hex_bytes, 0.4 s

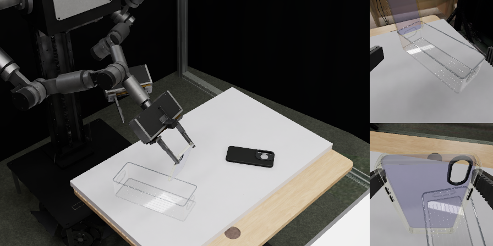R -3 1081 1215, 60 70 -38, -57 6 -82, 74. L -156 1093 1410, 31 41 -86, -94 3 -33, 92. Base. Camera 1300, 0 62 78, 100 0 0

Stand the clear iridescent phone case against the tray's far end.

93E8FE9178F49DD680A3B800800800800800800000800800800
